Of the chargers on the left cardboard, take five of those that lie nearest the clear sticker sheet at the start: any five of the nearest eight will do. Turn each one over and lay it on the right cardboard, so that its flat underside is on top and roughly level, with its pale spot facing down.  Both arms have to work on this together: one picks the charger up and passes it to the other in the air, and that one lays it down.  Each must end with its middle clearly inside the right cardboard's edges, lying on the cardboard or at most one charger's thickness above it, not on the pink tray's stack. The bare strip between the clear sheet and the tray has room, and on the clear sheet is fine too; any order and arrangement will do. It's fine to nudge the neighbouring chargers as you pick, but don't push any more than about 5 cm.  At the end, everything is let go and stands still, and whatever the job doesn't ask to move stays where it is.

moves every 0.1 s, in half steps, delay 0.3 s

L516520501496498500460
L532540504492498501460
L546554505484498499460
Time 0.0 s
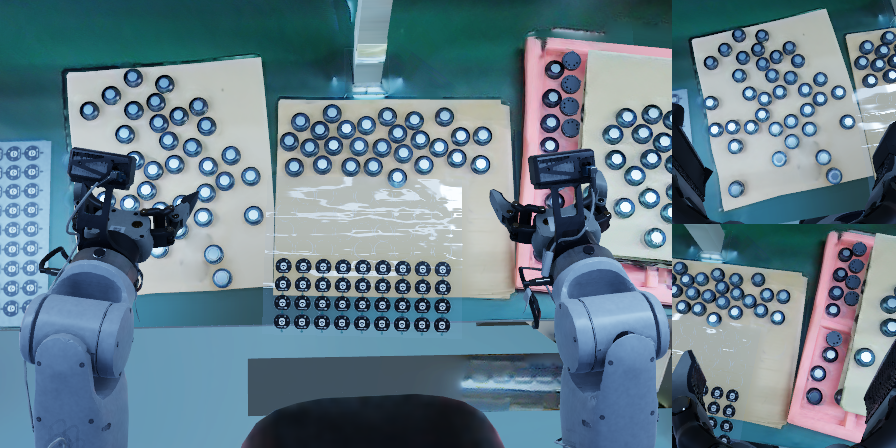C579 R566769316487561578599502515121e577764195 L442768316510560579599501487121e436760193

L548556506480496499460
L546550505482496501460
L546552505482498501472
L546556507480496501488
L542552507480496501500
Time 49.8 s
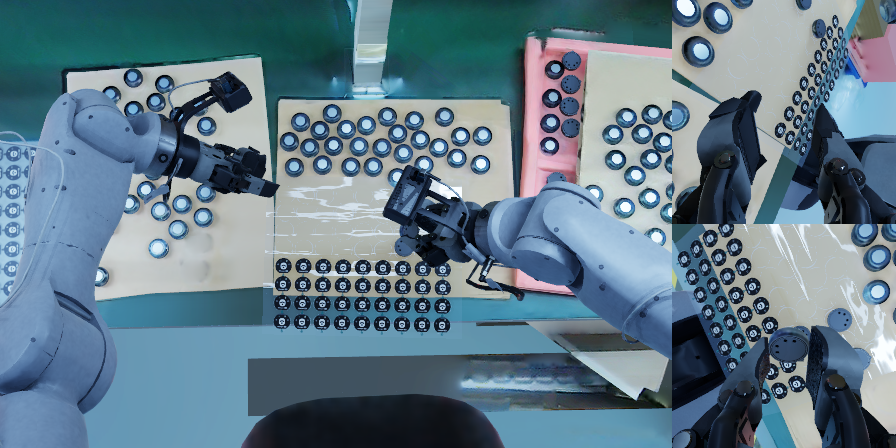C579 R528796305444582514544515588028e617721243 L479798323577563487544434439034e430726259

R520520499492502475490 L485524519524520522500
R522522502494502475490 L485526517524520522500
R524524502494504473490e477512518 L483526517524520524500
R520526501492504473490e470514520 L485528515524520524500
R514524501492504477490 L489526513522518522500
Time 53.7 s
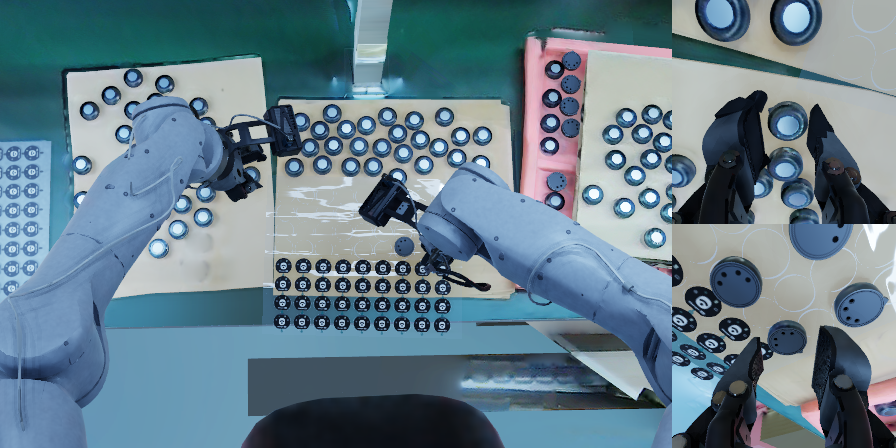C579 R541819304502600499557499582039e597724258 L471823332532594510527501404027e430724261

R500474502505498516500 L502468500485490487490
R498466504508496525500 L506460500480482478490
R500464502508498527500 L510458501478480476490
R500466502508498527500 L510460497478480478490
R496468500508498527500 L516460495478480476490
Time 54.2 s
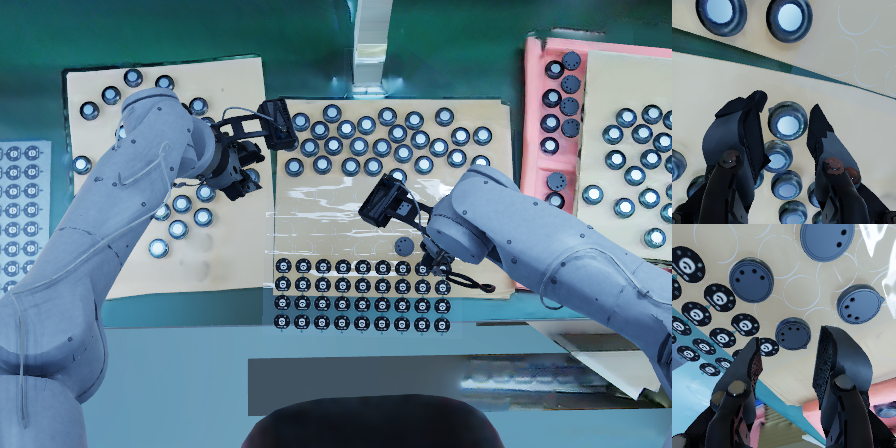C579 R539813304488599503554504584039e603722255 L472817330543590500535484408027e431722262

R496468498506498525500 L517460493478480476490
R494468498506498525500 L511464491476482476490
R490470499508498527500 L513464491476484476490
R490472497508496527500 L513468489476484476490
R490472497506496527500 L517468489476484474490
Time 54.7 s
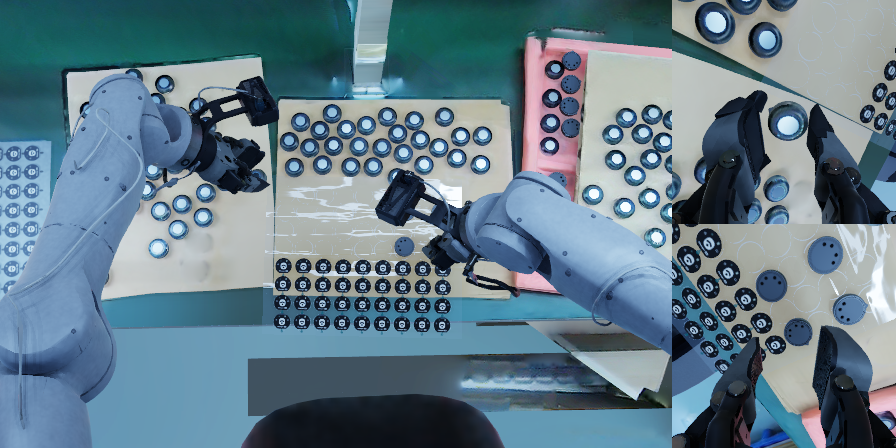C579 R536805305466594509550509586039e613720249 L476808327559580493545460420027e432722262

R488472499506498527500 L521470488476484474490
R486472501506498527500e518508473 L523470488476482474490
R484474499506498525500e514510475 L523470486476482474490
R484476499506498527500 L523470486476480474490
R482476499506498527500 L521472484476482474490
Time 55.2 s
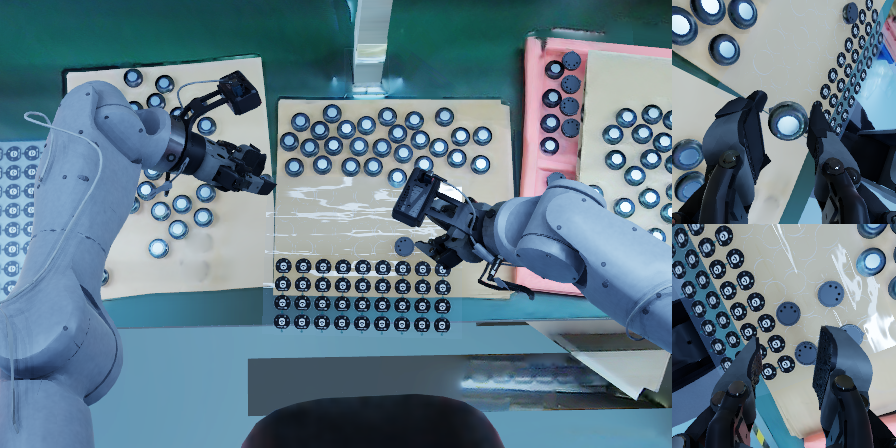C579 R532797305444581514543515589039e619719242 L479800323576564487545435439027e432724261

R484478501506498525500 L519474481478482476490
R482478501508498525500 L523472482478480476490e452528466
R482478503508498527500 L520474477478482476490
R480480503506498527500 L522476480476484476490
R480482503506498525500 L525476482476482476490
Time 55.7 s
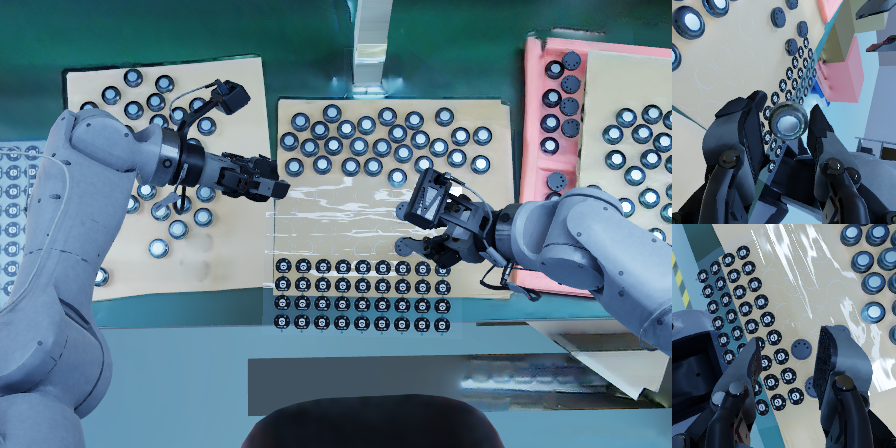C579 R525789306423562517535517592039e621722238 L486792318591541491536413466027e425730255

R474482500506496527500 L525476482478482476490
R472484502506496527500 L524478480478482476490
R470488504506496527500 L525478482476482476490
R470488502506496525500 L525482482478482478490
R482496501503500514500 L517488489487488487490
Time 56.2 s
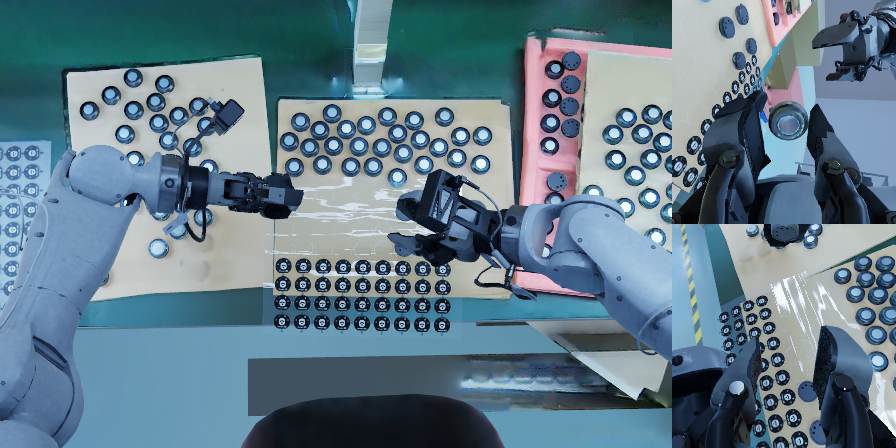C579 R519783306410540518527518595039e619725237 L492786314598520499520402492027e418736246

R484498501501500514500 L515492491489492489490
R482494503503498516500 L516488497489490487490
R480498503503498514500 L517492493489490487490
R484498503503498510500 L512492495491492489490
R486500501503498510500 L510494497489490489490
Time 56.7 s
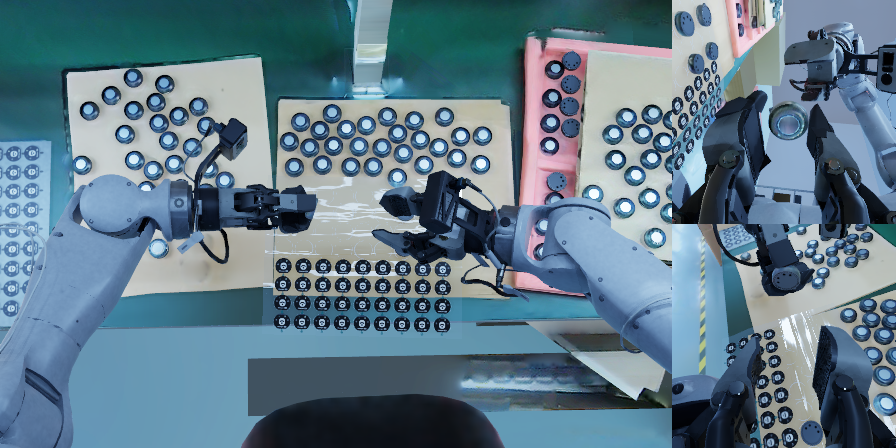C579 R515781307405526517523518596039e616729238 L497784311599509507509401505027e415740240

R486500501503498514500 L512494499487490487490
R486502501501498514500 L512496497487490487490
R486504501501500512500 L514494499489490489490
R492502501501500508500 L510496499494494494490
R496502500 L504496500
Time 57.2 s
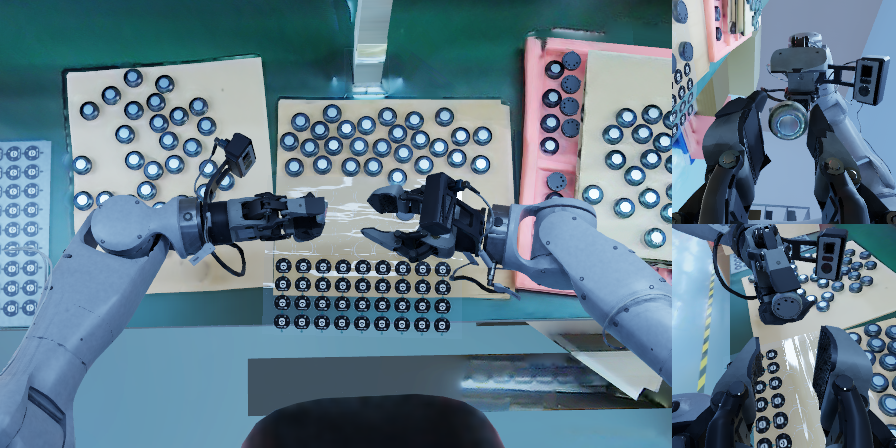C579 R511780307402515516519517597039e612733240 L500783310599500515498401516027e415743235

L502496504
L500496504
L500496504
L500496504
hold
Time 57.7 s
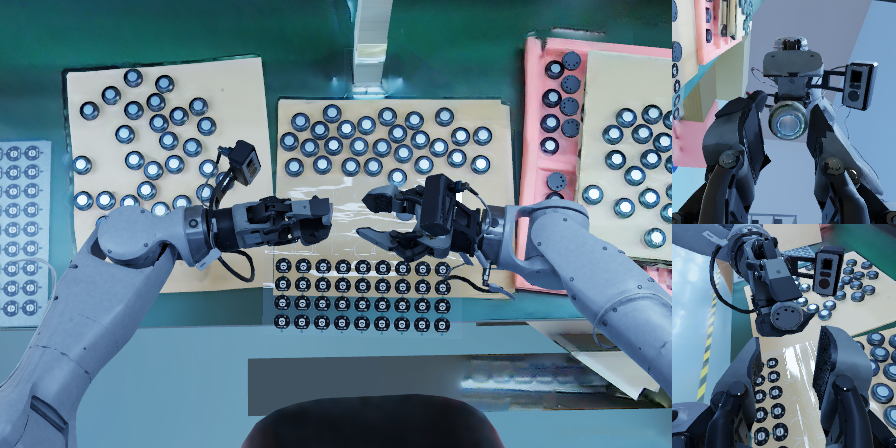C579 R510780307402511516518517597039e609735241 L501782309598498517495402519027e415745234

hold
R474508502
R448516504
R442512502
R456506503
R476504502
R486502501
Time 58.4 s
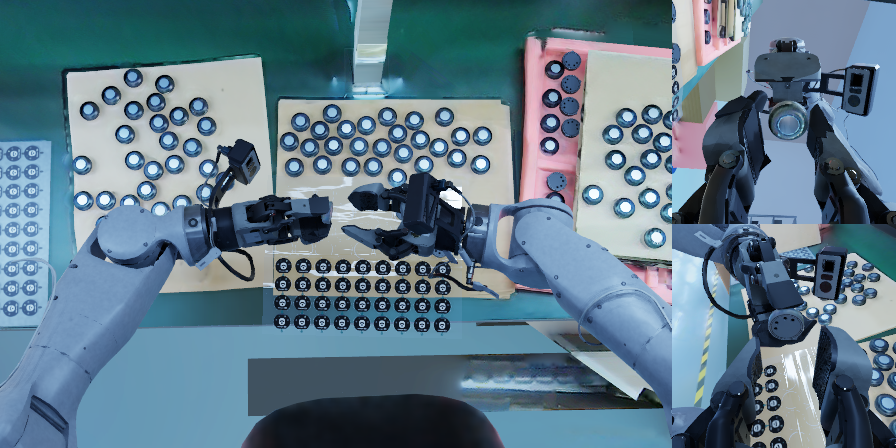C579 R502782309402511516518517597039e606737242 L501782310598498517495402519027e415745234

R494502502500500498475
R498500500500500498475
R498498500500500500484
R498500498500500500487
R500500498500500500487 L500502500500500500514
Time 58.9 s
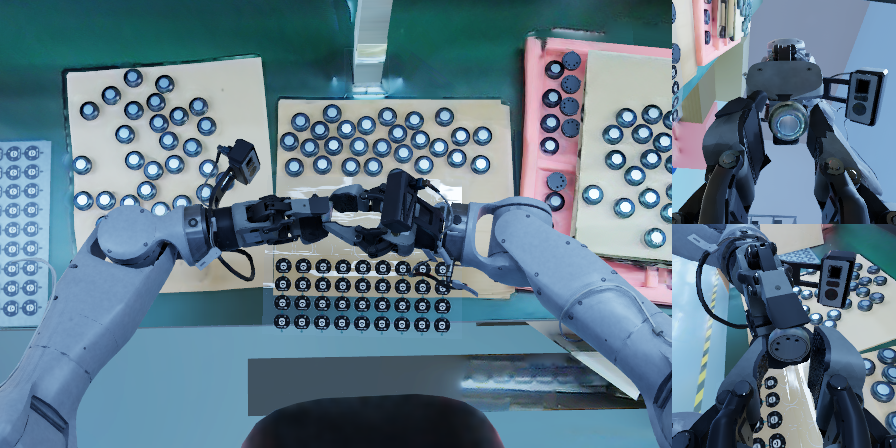C579 R499783309402512516518517597029e603738244 L501782310598498517495402519027e415745234

R500500498500500500487 L500500500500500500507
hold
hold
hold
hold
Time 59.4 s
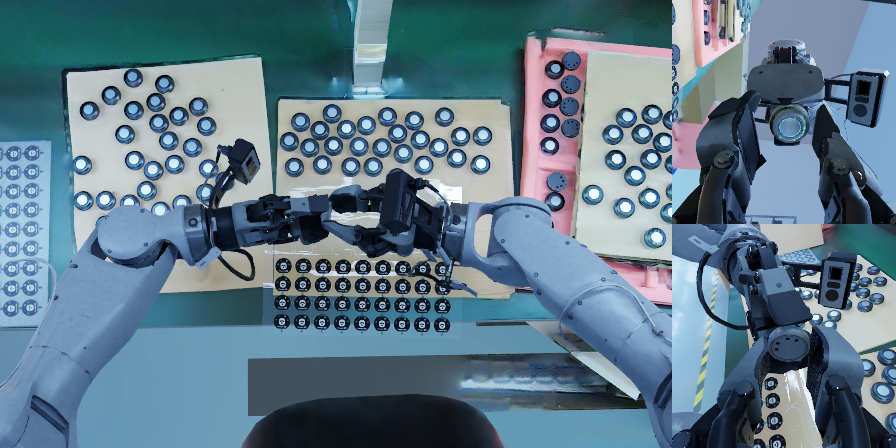C579 R499782309402511516518517597029e603738244 L501782310598498518494402519034e415745234

hold
R508500499498500496490 L488502501
R516500499497502490490 L476502502
R528504502494504475490 L454502505
R534506505490504467490 L437500505
R534508507491504465490 L428496501
R529512510493504465490 L426490497
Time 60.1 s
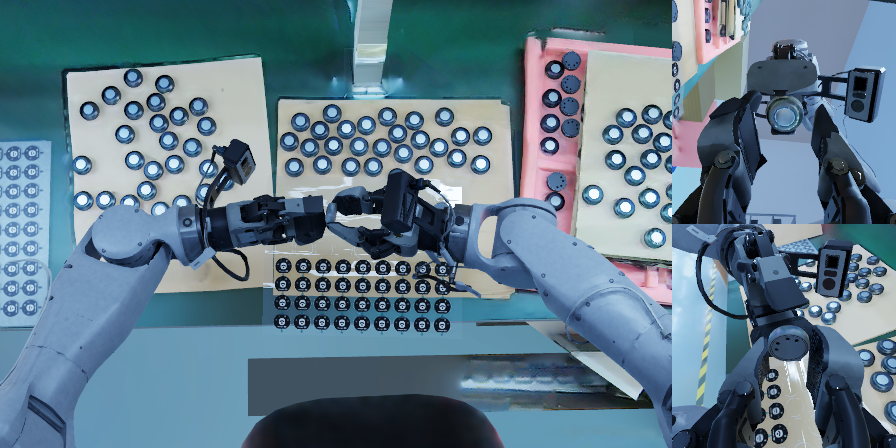C579 R503784308405525517522519596029e607735243 L495782310599498517494402519034e413744233

R518504507495502480490 L450494494
R513508509496504478490 L457492489
R519524513490506467490 L449486480
R515522513491504465490 L449488484
R511520517493504465490 L463490485
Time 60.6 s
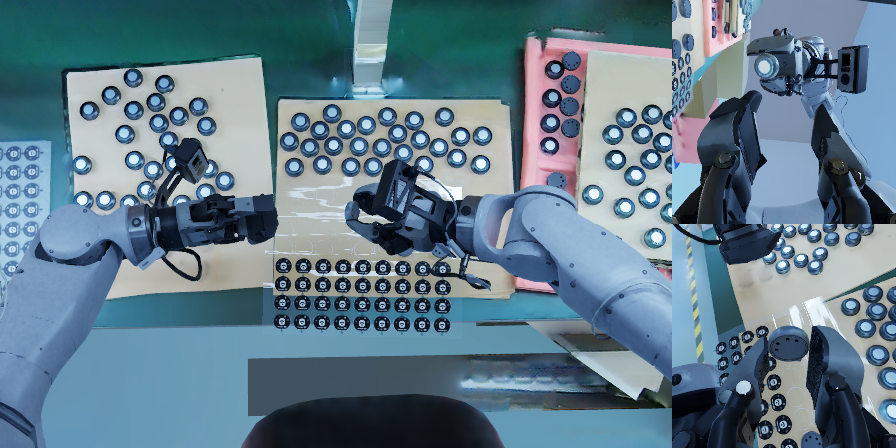C579 R508788310414548518531519593029e611729244 L482780309598497517494402519034e407741231

R505522514491502465490 L483494491
R503522514491502465490 L494500496
R503524518491504465490
R501526516491504465490
R499528516491504463490
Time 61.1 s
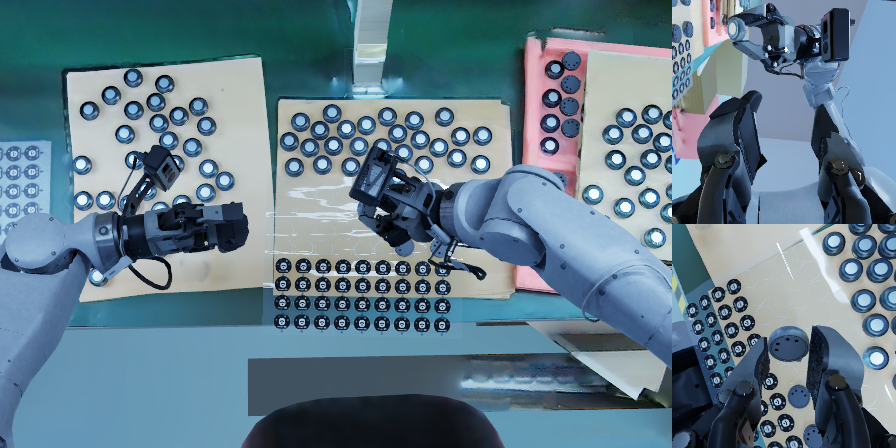C579 R513796313436576515541517590028e607725250 L474777306598498518495402519034e402739227

R497528514491504463490
R495526514491504465490e431504533
R495526512490504467490e428506529
R491516507493502481490
R492512505495502484490
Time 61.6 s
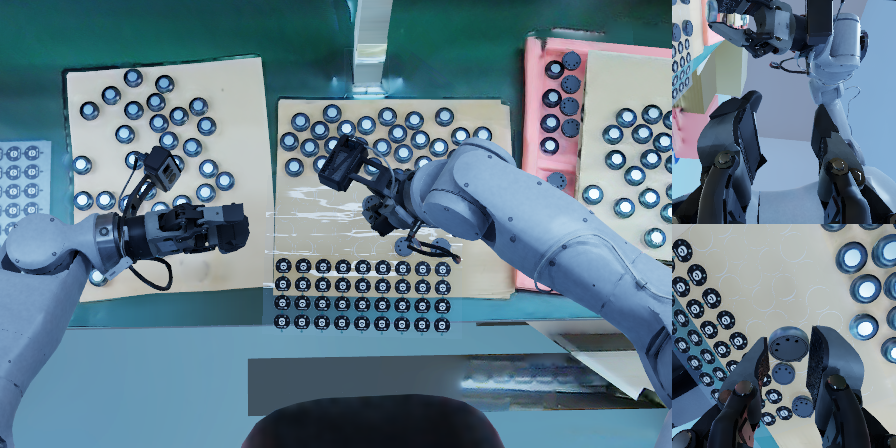C579 R516804316467594509550510586028e595724259 L474777306598498517495402519034e402739227

R500516506495504480490
R494514506495502482490 Le495492508
R494512506495500484490 Le495490510
R498510506495502484490
R496510504495502482490
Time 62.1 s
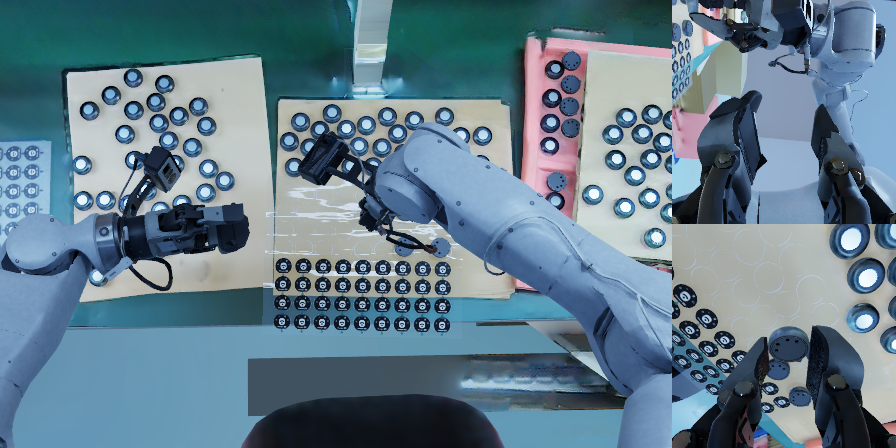C579 R515809317485599504554505584028e582725263 L474777306598497518494402519034e402739227

R496510504495502480490
R494508504497502482490
R494502506499500492490
R496498504
R500498504
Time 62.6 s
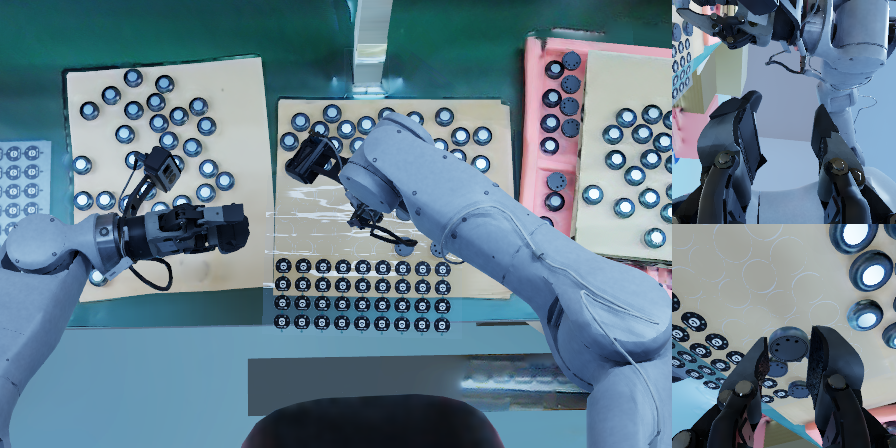C579 R516813317501600499557500582028e571724265 L474777306598498517494402519034e401738228

hold
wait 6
R500516500
R500530500
R502538496
R502536494
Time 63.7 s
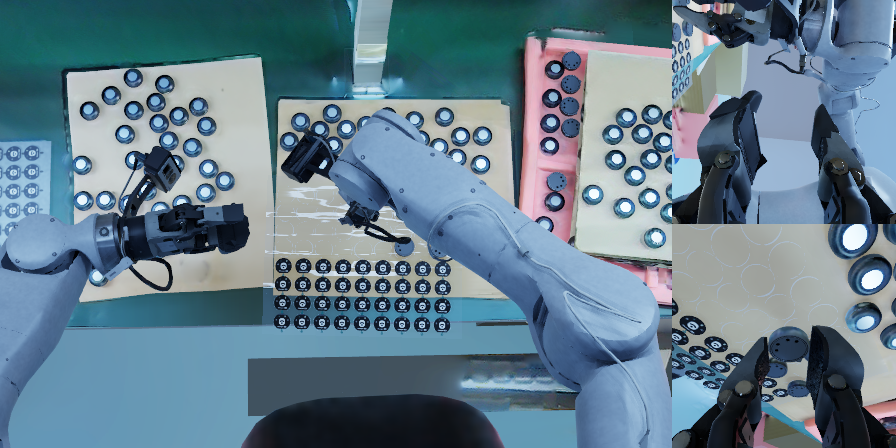C579 R515813318502600499556500583028e567724265 L474777306598498517495402519034e401738228

R500528496
R500520496
R500512496
R500508496
R500506498500500498514
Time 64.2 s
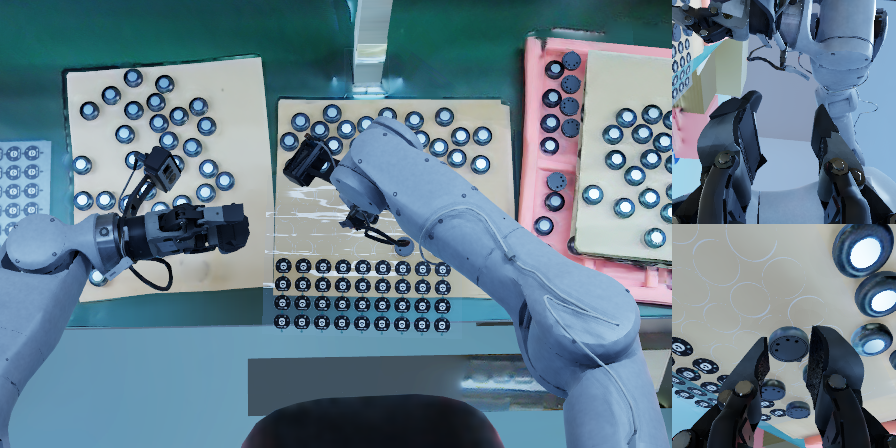C579 R515820318502600499556500583028e564727264 L474777306598498517495402519034e401738228

R500506498500500498513
R500504498500500500510
R502504498
R502490496
R502478496
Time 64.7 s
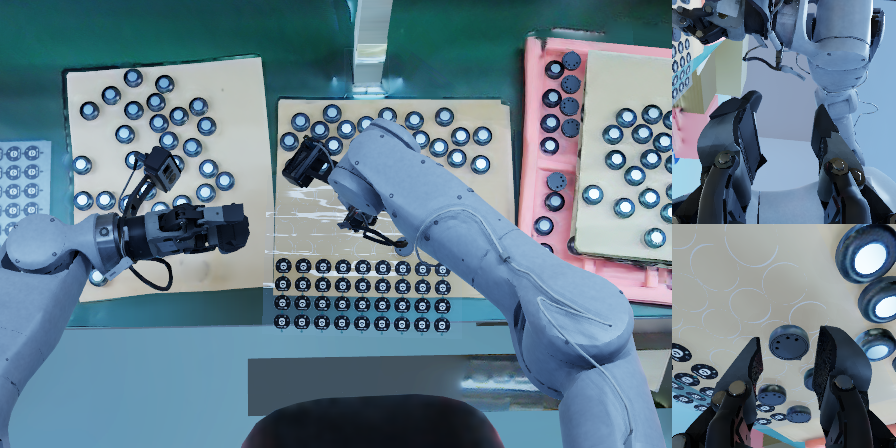C579 R515821318502600499556499583040e564727264 L474777306598498517495402519034e401738228

R502450502
R502426504
R500414506
R500412506
R502426504e525452516
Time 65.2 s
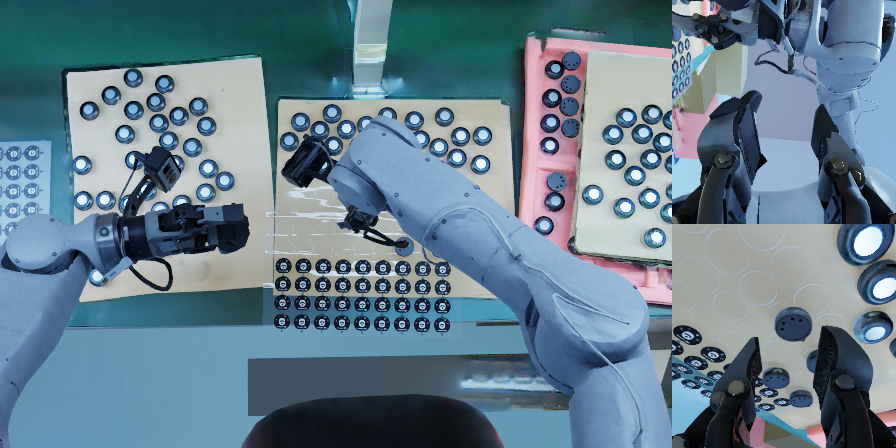C579 R515812317503600498556500583040e567724266 L474777306598498517495402519034e401738228

R502440504e519452515
R508468507
R506490504
hold
hold
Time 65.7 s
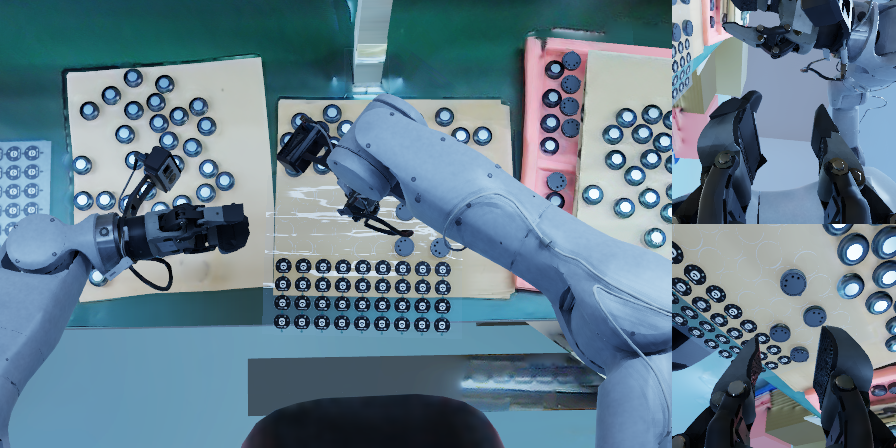C579 R515796318502600499556500583040e573715269 L474777306598498517495402519034e401738228

hold
hold
hold
hold
hold
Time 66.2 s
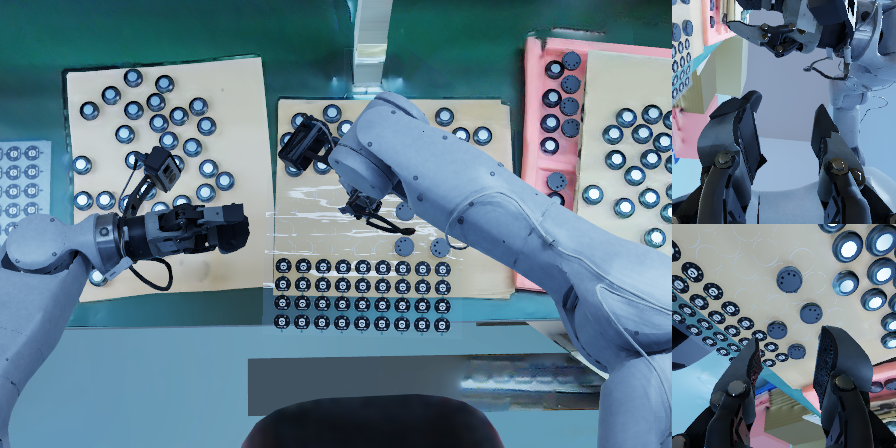C579 R515796318502600499556500583040e574715269 L474777306598498517495402519034e401738228

hold
hold
hold
hold
hold
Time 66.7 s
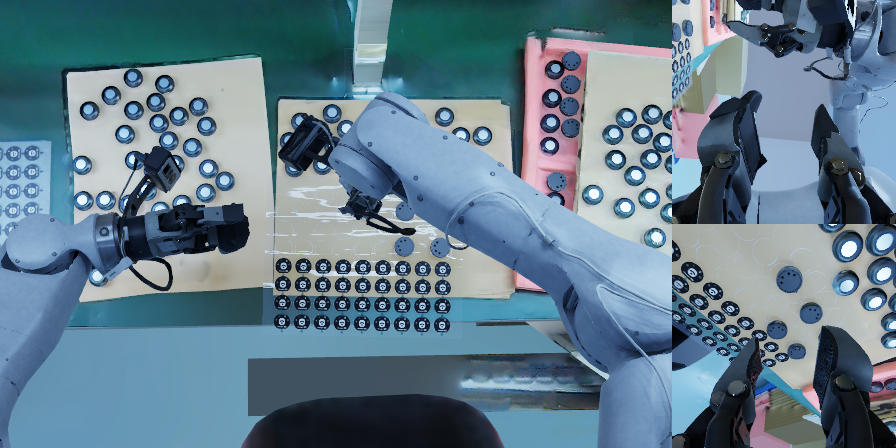C579 R515796318502600499556500583040e574715269 L474777306598498517495402519034e401738228

hold
hold
hold
hold
hold
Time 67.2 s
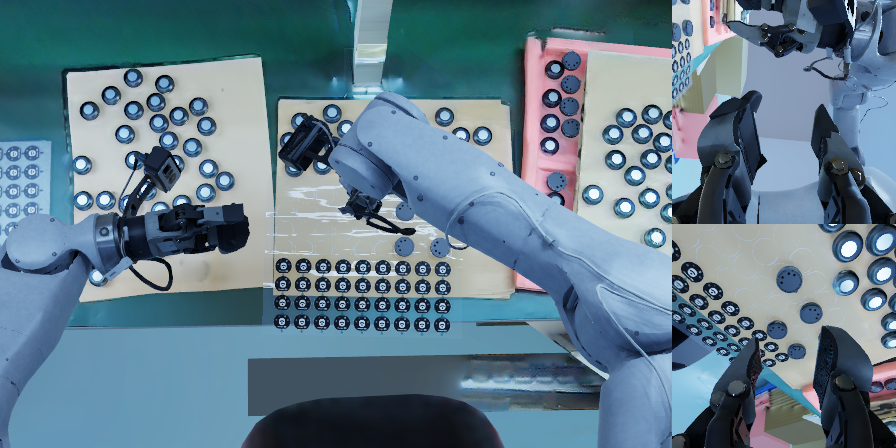C579 R515796318502600499556500583040e574715269 L474777306598498517495402519034e401738228

done
